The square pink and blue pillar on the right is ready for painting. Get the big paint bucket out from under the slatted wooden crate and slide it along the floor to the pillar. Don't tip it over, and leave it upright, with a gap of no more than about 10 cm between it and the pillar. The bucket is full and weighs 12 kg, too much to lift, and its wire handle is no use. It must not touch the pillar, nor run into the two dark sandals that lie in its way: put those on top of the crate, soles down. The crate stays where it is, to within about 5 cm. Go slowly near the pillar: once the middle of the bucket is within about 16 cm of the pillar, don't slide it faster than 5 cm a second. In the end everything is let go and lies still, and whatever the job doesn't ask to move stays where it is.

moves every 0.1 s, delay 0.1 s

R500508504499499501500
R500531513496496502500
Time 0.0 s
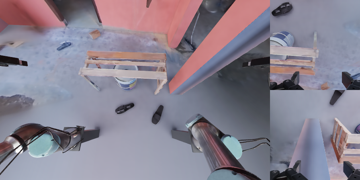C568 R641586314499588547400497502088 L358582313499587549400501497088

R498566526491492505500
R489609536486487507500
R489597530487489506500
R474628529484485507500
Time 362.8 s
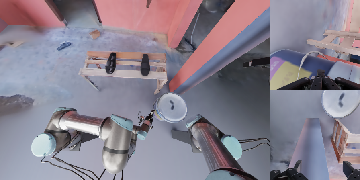C568 R641585313499588548400498502086 L549731283547551572508416554000

L500501524499497499500
L500501525
L501501524499498499500
L501501523
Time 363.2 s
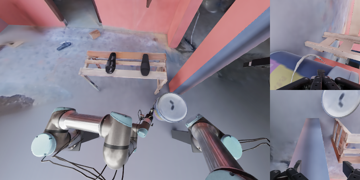C568 R641585313499588548400498502086 L549731288545551573506417555000

L501501522
L501501520
L500501516
L506496516
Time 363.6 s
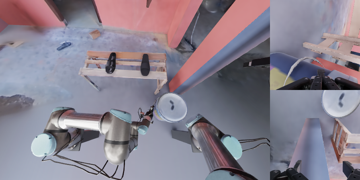C568 R641585313499588548400498502086 L549731293545551573505417555000

L512491516
L515489512
L516488508
L515487504
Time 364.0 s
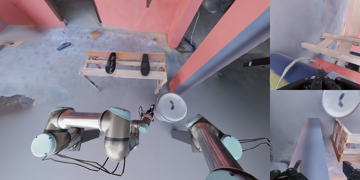C568 R641585313499588548400498502086 L551730296545551573505417555000

L513487501
L510490500
L507493500
L506493500
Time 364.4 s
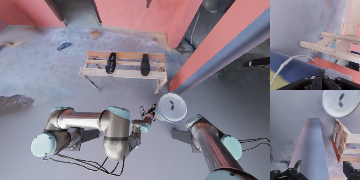C568 R641585313499588548400498502086 L553728297544552573506417555000

L506494500
L506494500
L506494499
L506494499
L506494499
L506492498
L506490497
L507488495
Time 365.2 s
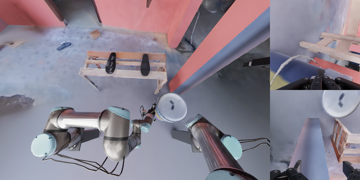C568 R641585313499588548400498502086 L553728297544552573506417555000

L507487494
L508486494
L509485494
L512482495
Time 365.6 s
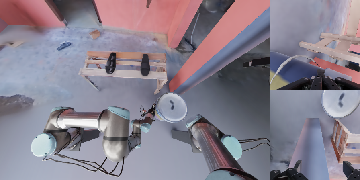C568 R641585313499588548400498502086 L553727297543552574506417555000

L516481497
L519480500499502497500
L523478503499503497500
L523479507499505497500
